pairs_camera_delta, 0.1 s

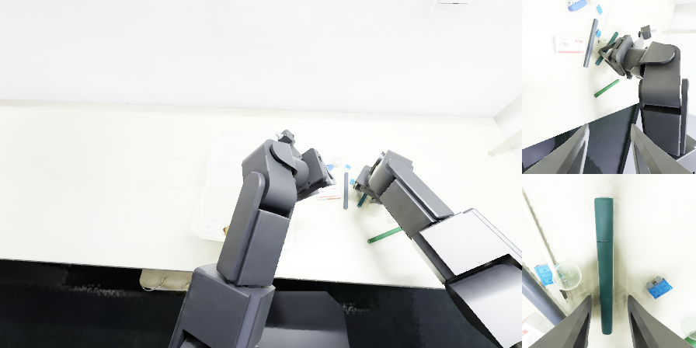R 313 66 691, 2 50 86, 80 50 -31, 35. L 133 23 494, 73 24 64, 66 -48 -58, 42. Base. Camera 645, -1 -52 -86

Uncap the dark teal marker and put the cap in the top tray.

R: position x=+0 y=+0 z=+0 rotation rx=-0.1 ry=+0.1 rz=+0.0 grip=-35 | L: position x=+0 y=+0 z=+0 rotation rx=+0.0 ry=+0.0 rz=-0.1 grip=-1 | base forward=+0 left=+0 turn_left=+0.0
